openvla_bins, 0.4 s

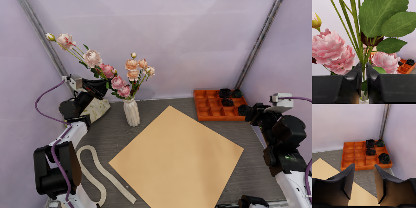R 406 15 631, 13 -73 67, 99 7 -11, 40. L -217 -106 686, 61 -79 9, 72 50 -48, 8. Camera 831, -3 -68 -73

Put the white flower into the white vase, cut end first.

128 128 128 128 128 128 117 143 133 157 111 114 142 0
